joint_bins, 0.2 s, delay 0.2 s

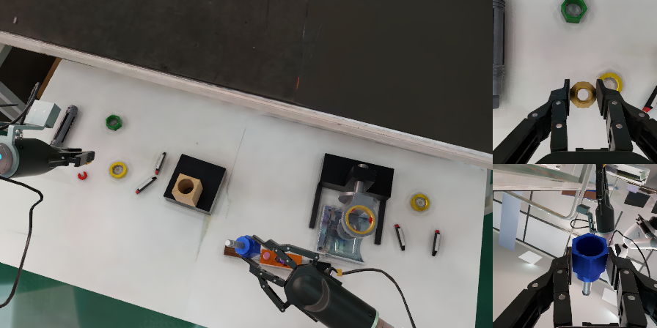R joints 46 -47 -86 55 18 -69 91, 338 16 204, 39 92 2, -87 38 -31, 35. L joints -99 25 97 -63 75 47 -77, 490 440 87, 43 -12 -90, -5 -99 11, 29. Camera 232 5 931, 34 7 -94, 20 -98 0

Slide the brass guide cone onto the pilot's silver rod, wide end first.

128 128 128 128 128 128 128 0 114 134 126 134 124 150 129 0
